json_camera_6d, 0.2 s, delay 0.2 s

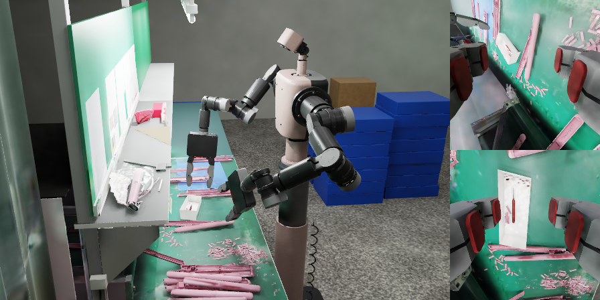R -128 173 2161, -9 96 27, 99 10 -2, 82. L 4 225 1792, -28 35 89, 23 93 -29, 106. Camera 1027, 0 -94 -34
{"right": {"position": [-0.128, 0.173, 2.161], "rotation": [0.050, -0.267, 0.962, 0.995, 0.098, -0.024], "gripper": 0.082}, "left": {"position": [0.004, 0.225, 1.792], "rotation": [0.934, -0.122, 0.337, 0.228, 0.928, -0.294], "gripper": 0.106}}

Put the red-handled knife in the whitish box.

{"right": {"position": [-0.116, 0.153, 2.170], "rotation": [0.023, -0.288, 0.957, 0.998, 0.069, -0.003], "gripper": 0.081}, "left": {"position": [0.004, 0.225, 1.791], "rotation": [0.934, -0.122, 0.336, 0.227, 0.929, -0.294], "gripper": 0.106}}
